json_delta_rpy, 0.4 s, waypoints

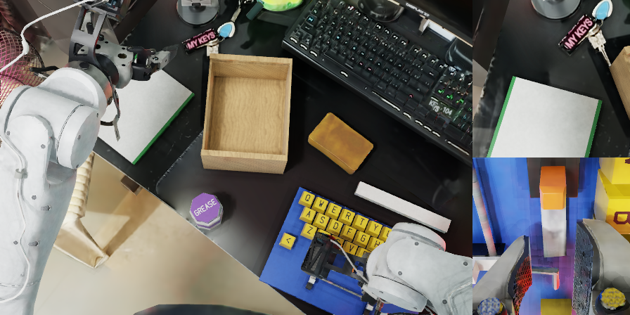R 287 -213 44, 0 0 -100, 97 -25 0, 21. L 563 225 272, 82 -15 -55, -18 -98 0, 120. Camera 186 4 1079, 25 4 -97, 17 -98 0

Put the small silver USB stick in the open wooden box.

{"right": {"position": {"x": 0.3, "y": -0.2, "z": -11.1}, "rotation": {"roll": 0.1, "pitch": 0.1, "yaw": -0.1}, "grip": 0.17}}
